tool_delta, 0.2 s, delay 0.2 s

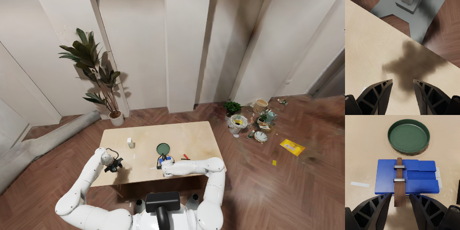R -64 1162 509, -15 86 49, 96 0 29, 27. L -436 1132 465, 17 99 3, -78 15 -61, 30. Camera 1257, 0 73 68, 100 0 0

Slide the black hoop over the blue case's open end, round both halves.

R499521471501493484541 L500500500500500500499
